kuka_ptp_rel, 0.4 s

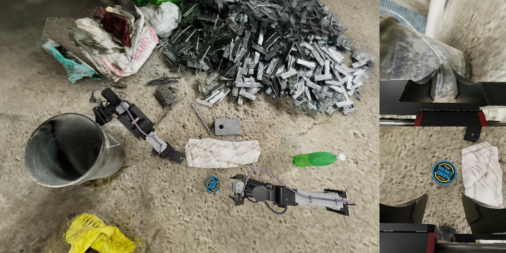R joints 104 36 30 -30 0 0, -57 -83 150, -20 79 -58, 97 24 0, 87. L joints 66 110 61 13 -74 29, -1 727 149, -79 59 -16, 38 27 -89, 35. Camera -59 170 1058, 25 7 -97, 34 -94 2

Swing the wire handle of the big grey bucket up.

R: GRIP(87.0)
L: PTP_REL {A1 1.67, A2 0.63, A3 -0.79, A4 3.61, A5 1.45, A6 2.10}
L: GRIP(24.5)
